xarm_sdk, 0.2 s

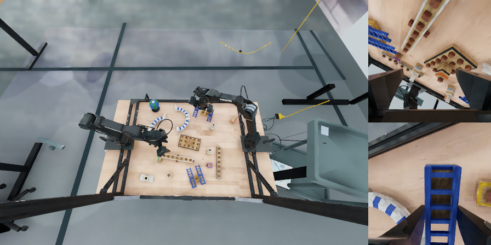R 279 -74 75, 15 28 -95, -27 -91 -31, 31. L -51 138 129, -12 -65 -75, 87 30 -39, 77. Camera -290 22 1046, 41 1 -91, 2 -100 0
right.set_servo_cartesian([279.5, -74.3, 75.4, -161.9, -3.9, -17.6])
right.set_gripper_position(329)
left.set_servo_cartesian([-51.2, 137.9, 129.0, -152.2, 32.2, 124.7])
left.set_gripper_position(822)

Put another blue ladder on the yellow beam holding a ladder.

right.set_servo_cartesian([275.9, -102.6, 71.1, -171.6, -2.1, -18.1])
right.set_gripper_position(0)
left.set_servo_cartesian([-66.4, 156.7, 114.7, -159.8, 30.7, 114.1])
left.set_gripper_position(825)
